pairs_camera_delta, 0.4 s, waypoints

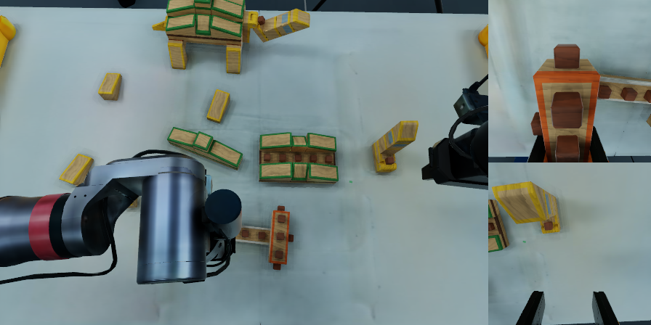R 327 19 491, -1 28 96, 99 11 -2, 47. L -73 144 533, 0 37 93, 100 -1 1, 31. Camera 623, 1 -29 -96

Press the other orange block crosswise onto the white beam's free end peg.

R: position x=+0 y=+0 z=+0 rotation rx=+0.1 ry=+0.0 rz=+0.1 grip=+1 | L: position x=+8 y=+0 z=+17 rotation rx=-0.1 ry=+1.8 rz=+6.8 grip=-31
